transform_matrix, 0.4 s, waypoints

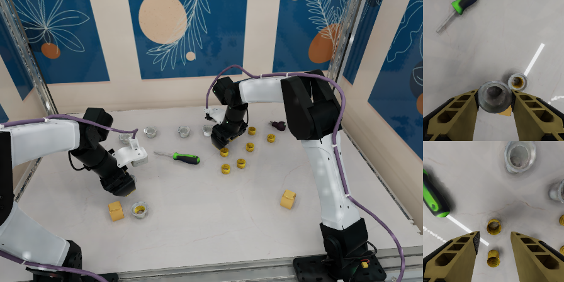R 439 -93 54, 24 15 -96, 63 -77 4, 47. L 254 205 86, 22 -31 -92, -89 -46 -6, 47. Camera -297 19 676, 77 -7 -64, -9 -100 0
right matrix: 0.735 0.634 0.241 0.439 0.617 -0.772 0.150 -0.093 0.281 0.039 -0.959 0.054; gripper: 0.047
left matrix: 0.408 -0.885 0.223 0.254 -0.830 -0.462 -0.312 0.205 0.379 -0.058 -0.924 0.086; gripper: 0.047

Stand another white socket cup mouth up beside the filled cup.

right matrix: 0.718 0.649 0.252 0.442 0.622 -0.760 0.187 -0.090 0.313 0.022 -0.950 0.049; gripper: 0.048
left matrix: 0.242 -0.951 0.195 0.229 -0.876 -0.300 -0.377 0.145 0.417 -0.079 -0.906 0.078; gripper: 0.043
